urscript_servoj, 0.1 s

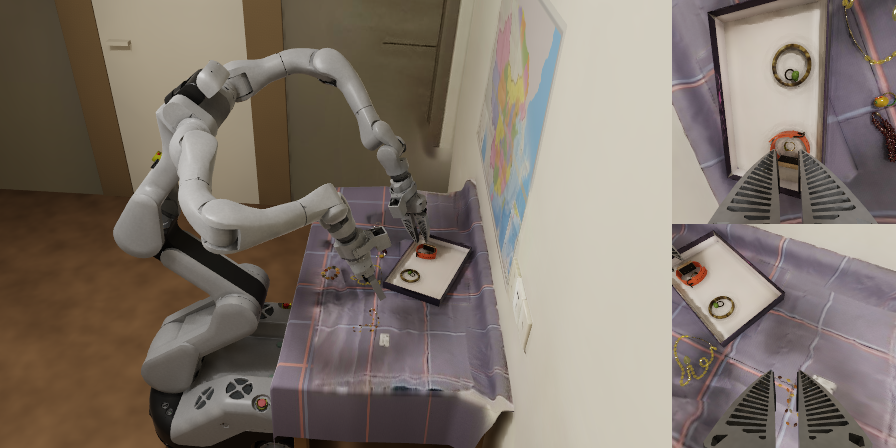R joints 21 -74 -79 -118 115 -56 -37, 518 -222 117, 37 16 -91, 41 -91 0, 29. L joints -58 18 140 -86 -41 27 -29, 644 113 76, 35 -2 -94, -87 36 -33, 26. Camera 539 -1547 1255, -9 82 -56, 99 11 0
servoj([0.3600, -1.2994, -1.3704, -2.0635, 2.0132, -0.9812, -0.6436]) # right
rq_move(193) # right
servoj([-1.0119, 0.3111, 2.4375, -1.5002, -0.7238, 0.4671, -0.4977]) # left
rq_move(200) # left

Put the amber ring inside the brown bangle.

rq_move(192) # right
servoj([-0.9924, 0.3026, 2.3755, -1.5103, -0.8582, 0.6317, -0.4770]) # left
rq_move(197) # left
